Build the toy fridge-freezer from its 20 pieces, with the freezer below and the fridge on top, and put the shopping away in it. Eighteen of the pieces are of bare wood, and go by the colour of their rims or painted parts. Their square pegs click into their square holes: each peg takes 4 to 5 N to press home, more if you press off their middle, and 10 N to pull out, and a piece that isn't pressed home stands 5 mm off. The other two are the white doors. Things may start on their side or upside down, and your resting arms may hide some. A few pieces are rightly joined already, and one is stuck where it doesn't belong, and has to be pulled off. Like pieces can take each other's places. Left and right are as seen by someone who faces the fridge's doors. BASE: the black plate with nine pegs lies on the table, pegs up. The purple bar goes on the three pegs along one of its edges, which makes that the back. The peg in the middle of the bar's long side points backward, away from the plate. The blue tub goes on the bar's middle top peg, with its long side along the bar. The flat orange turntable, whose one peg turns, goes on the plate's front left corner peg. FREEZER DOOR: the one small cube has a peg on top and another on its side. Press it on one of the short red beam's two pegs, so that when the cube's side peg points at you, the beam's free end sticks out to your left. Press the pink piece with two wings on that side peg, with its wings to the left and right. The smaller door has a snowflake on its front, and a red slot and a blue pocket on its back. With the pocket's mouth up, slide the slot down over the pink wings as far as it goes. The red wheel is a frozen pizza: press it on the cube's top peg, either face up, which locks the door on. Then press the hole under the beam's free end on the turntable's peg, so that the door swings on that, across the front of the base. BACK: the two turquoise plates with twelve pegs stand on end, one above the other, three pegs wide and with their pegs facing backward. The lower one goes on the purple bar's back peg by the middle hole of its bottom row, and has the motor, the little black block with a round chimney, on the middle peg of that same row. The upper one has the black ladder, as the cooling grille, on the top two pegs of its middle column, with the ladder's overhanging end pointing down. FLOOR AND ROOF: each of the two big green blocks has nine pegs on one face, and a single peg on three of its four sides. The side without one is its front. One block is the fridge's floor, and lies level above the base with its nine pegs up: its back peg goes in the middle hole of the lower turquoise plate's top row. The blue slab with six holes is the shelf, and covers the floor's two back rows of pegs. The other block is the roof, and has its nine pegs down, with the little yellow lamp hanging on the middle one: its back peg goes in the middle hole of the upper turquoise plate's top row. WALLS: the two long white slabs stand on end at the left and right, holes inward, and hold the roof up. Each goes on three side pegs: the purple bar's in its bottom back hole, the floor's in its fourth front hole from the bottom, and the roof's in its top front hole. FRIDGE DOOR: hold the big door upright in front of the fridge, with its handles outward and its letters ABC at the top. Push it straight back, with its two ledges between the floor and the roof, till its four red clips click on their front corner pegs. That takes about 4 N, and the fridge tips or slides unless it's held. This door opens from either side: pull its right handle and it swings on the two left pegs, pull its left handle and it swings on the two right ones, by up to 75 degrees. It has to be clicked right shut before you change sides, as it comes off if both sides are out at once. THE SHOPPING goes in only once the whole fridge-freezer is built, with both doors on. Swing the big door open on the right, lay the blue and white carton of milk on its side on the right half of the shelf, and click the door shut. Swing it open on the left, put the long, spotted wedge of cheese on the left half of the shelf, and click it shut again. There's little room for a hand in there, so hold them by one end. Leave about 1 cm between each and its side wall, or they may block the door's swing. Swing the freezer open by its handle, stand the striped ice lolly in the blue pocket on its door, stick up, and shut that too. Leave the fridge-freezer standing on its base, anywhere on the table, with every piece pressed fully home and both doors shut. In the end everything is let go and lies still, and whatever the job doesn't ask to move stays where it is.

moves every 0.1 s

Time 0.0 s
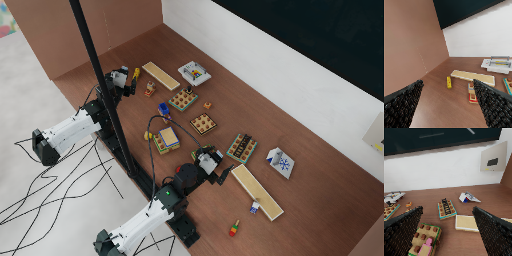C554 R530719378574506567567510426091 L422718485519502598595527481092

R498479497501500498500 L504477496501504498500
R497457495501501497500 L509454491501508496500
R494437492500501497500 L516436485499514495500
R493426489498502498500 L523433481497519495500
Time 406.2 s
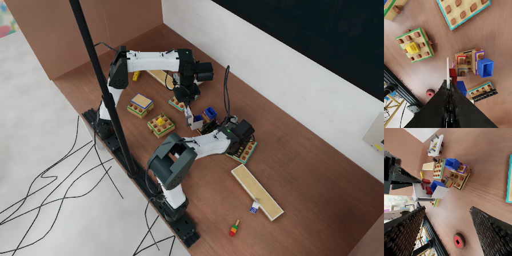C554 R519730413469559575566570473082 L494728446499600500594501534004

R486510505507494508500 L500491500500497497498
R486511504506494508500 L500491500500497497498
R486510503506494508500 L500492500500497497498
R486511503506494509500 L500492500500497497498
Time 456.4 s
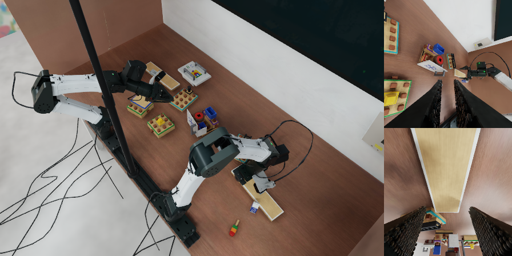C554 R554758378486597521417500444079 L478715444588547498541421454024

R501497500 L499507499
R501498500 L499507499
R501498500 L499507499
R501498500 L499507499
L499507499
R501498500 L498507499
L498507500
L498507500
L499507499
R499504500499500501500 L499507499
R499507501 L499507499
R498513502 L498507499
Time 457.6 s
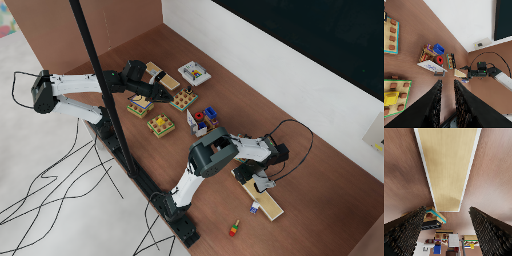C554 R555758379487597521417501444079 L478715444588547498541421454024

R497517502 L498507499
R494518500499500503500 L499507499
R493518499498500504500 L499507499
R493519499498500504500 L498507500
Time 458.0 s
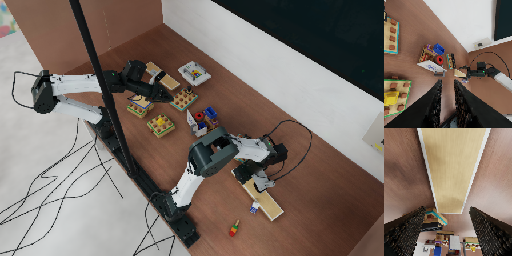C554 R555760380489597522417504444079 L478715444588547498541421454024

R493520499498500505500 L498507500
R492521499498500505500 L498507500
R492522499498500505500 L499507499
R493518499498500504500 L499507499
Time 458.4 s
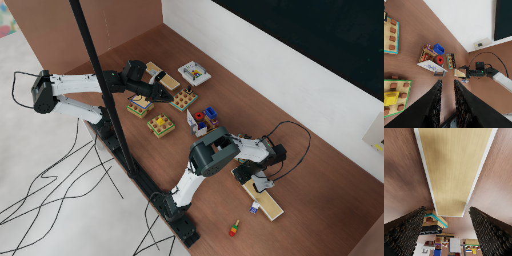C554 R555762380489597522417504444079 L478715444588547498541421454024

R494514499498500504500 L499507499
R494513499498500504500 L499507499
R495513498498500504500 L499507499
R495513498498500504500 L499507499
R495513498498500504500 L498507499
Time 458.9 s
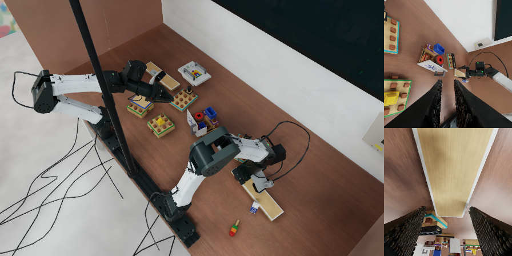C554 R555762380489597522417504444079 L478715444588547498541421454024

R495513498498500503500 L498506500
R495513498498500503500 L498506500
R495511498499500503500 L498506499
R496509498499500503500 L499506499
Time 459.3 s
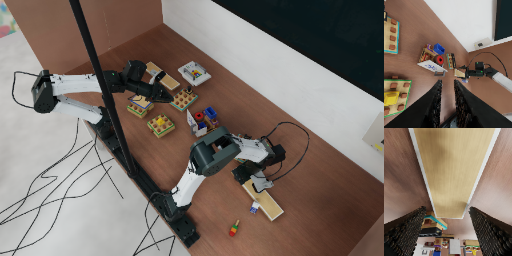C554 R554763381489597522417503444079 L478715444588547498541421454024

R496509498499500503500 L499506499
R496509498499500503500 L498506499
R496509497499500503500 L498505499
R496509497499500503500 L498505499
R496509497498500503500 L498505499
R496509498498500503500 L498505499
R496509497498500503500 L498505498
R496508497499500503500 L498505499
R496508497499500503500 L499505499
R496508498499500503500 L499505499
R496508498499500503500 L498505499
R496508497498500503500 L498505499
R496508497498500503500 L499504499
R497508497499500503500 L499504499
R497508498 L499504499
R497508498499500503500 L499504499
R496508497498500503500 L499504499
R497508497498500503500 L499504499
R497508498 L499504499
R497508498 L499502499
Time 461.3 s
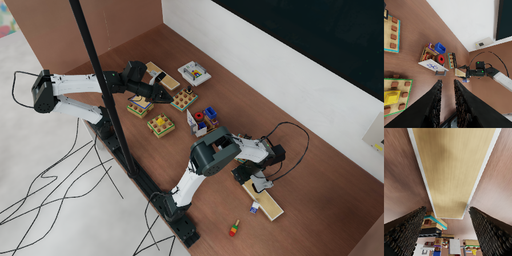C554 R554763381488597522417503444079 L477716444588548498542422454024

R498508498
R497508498
R497508498
R497508498
R497508498
R497508497
R498506498
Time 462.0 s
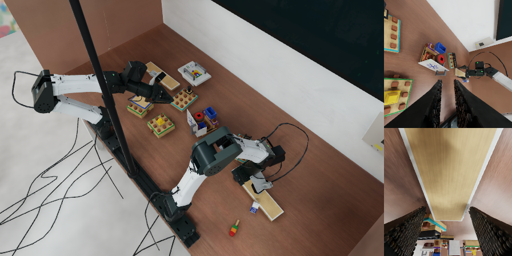C554 R554765380487597522417501444079 L477716444588548497542422454024

R500503499
R501502498500501500460
R502502497500501500460
R500501497499501500460
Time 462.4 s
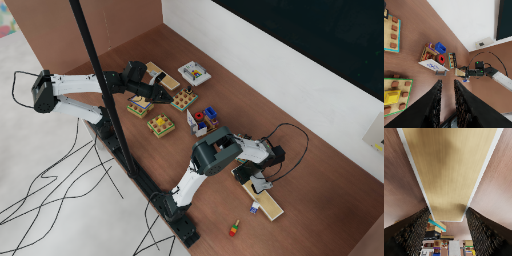C554 R554765380487597521417501444063 L477717444588548497542422454024

R500501497499500500460
R500502497499500501460
R500501497
R500501498
R501502499
R501502498
R501502498
R501502498
R501502498
R501502498
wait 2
R504488501501500498490 L506499503503507498500
R507474503502500497490 L513498506507513496500
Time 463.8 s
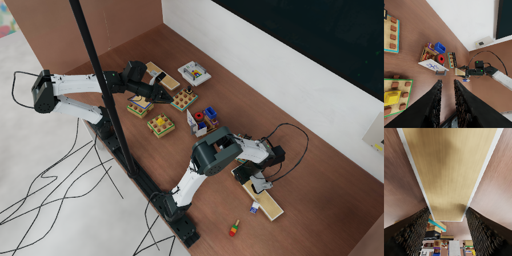C554 R553765380485597521417500444063 L478717445588548496540422452024

R506463506503496494490 L518498507511519494500
R509452511506493489490 L520495506513522493500
R507450514509488484490 L521490506515524490506
R505451515511484481490 L523486506516525488506
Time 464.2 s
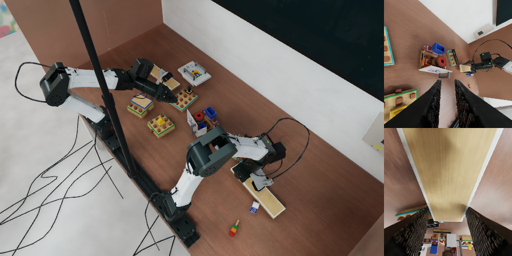C554 R553757381488597522420504440063 L483721448587547484528426438028

R501458517512481480490 L523488506516525487505
R496465515512480481490 L522490506516525487500
R493471515512479482490 L522492507516525487500
R493472515512479482490 L522494508516525487500
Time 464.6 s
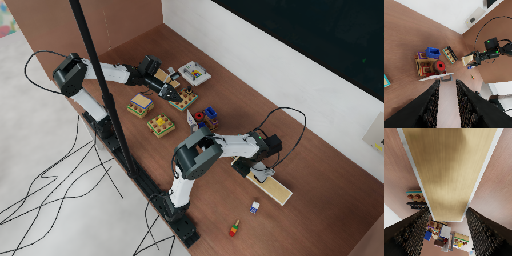C554 R552749385500595532435524428063 L488723450585543469507433426031

R493471516512478481490 L522495509517525486505
R493471516512478481490 L521498509517525486505
R493472516512478481490 L521501509517525486505
R493473516512478481490 L521502510517525485500
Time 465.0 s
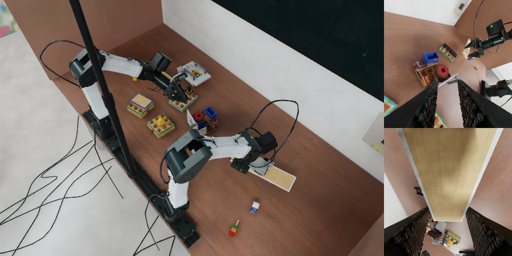C554 R552745388507591541452539421063 L493726453580542457487442419037

R492475516512478480490 L521504511517524484505
R491475517512478480490 L522505512517524483500
R490475517512478480490 L522507511517524483500
R490475517512477481490 L522509510517524483500
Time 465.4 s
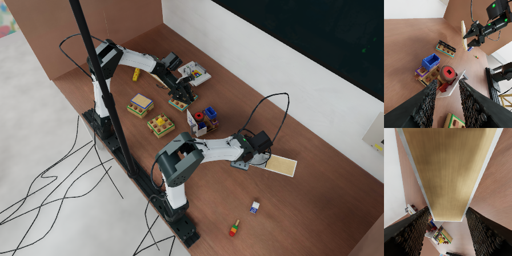C554 R550742392512585551474553419063 L498731455571542444463454419041

R490476516512477481490 L522510511517523482505
R490477517512477480490 L522512511517522482505
R490477517513477479490 L522515511516522482500
R489477517513477479490 L523518512516522483500
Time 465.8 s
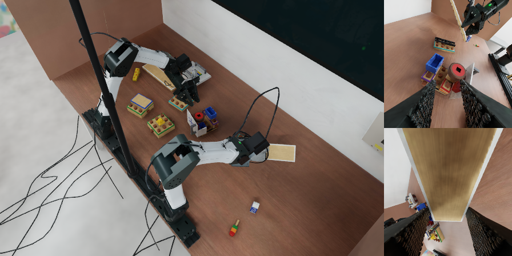C554 R549739397515576563502564423063 L504738459560544434441469426045

R488478516512477480490 L523521512516522483500
R488480515512479482490 L522521510515521483500
R489480513510482484490 L518518507513518485500
R490482511509485487490 L515517505511515487500
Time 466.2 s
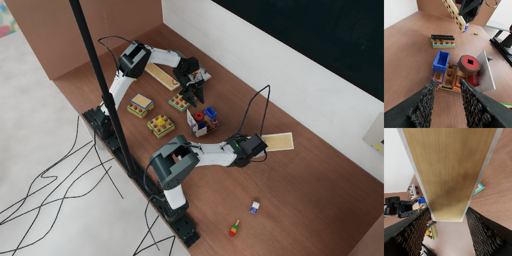C554 R548738400513569571522568430063 L508744463552546428425484436045

R492482510508487488490 L513516504509512490500
R492483509508488489490 L512515503507509492500
R492484508507490490490 L510514502506508494500
R493485507507491491490 L509513501504507496500
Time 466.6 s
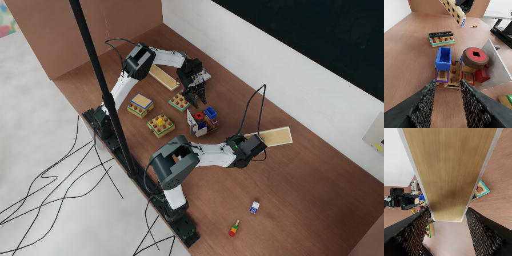C554 R547737402511566574531569435063 L510748464548548427419494442045

R493486507506492492490 L509512501504506496500
R494486507506492492490 L509513501504505497500
R494487507506492492490 L508513500503505497500
R494487506506493493490 L507510500502504498500
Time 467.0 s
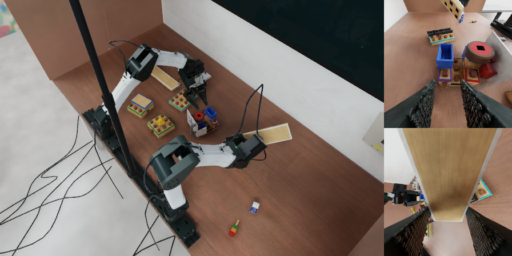C554 R547737403511564576537569438063 L512750465546550427416498446045

R494488505505494495490 L506508499501503499500
R494488504504495495490 L506506499
R495488504504495495490 L506505499
R495488504504496496490 L505505498
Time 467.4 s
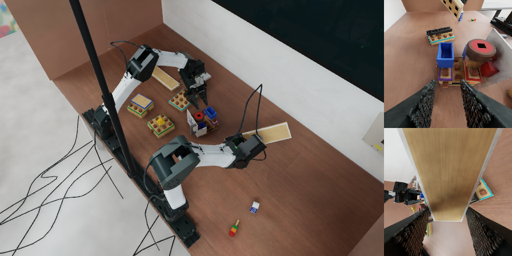C554 R546737403510563577538569438063 L512751465546550427415500447045

R495488504504496496490 L505506498
R495488504504496496490 L505506498
R495488504504496496490 L505506498
R495488504504496496490 L505506498
R495489504504496496490 L505506498
R496489503503497496490 L503504498
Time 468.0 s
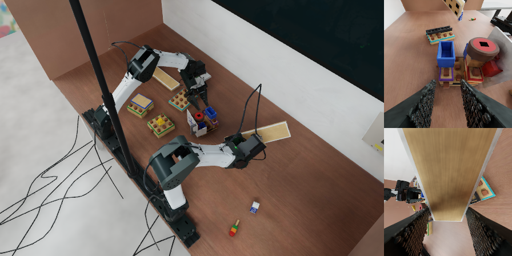C554 R546736404509562578539570440063 L513752465545550426415499448045

R497490502503498496490 L502501499
R498491501502498497490 L502499500
R498492501502498497490 L502499500
R499492501502499497490
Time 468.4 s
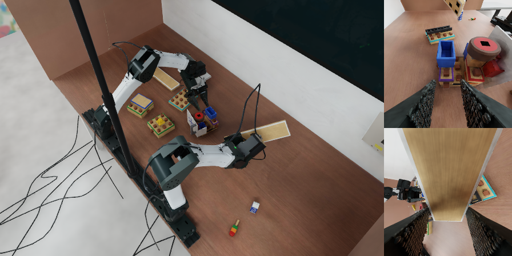C554 R545736404509562578541570441063 L513752465545550426415499448045

R499492501502499498490
R499492501502499498490
R499492501502499498490
R499492501502499498490
R499492501502499498490
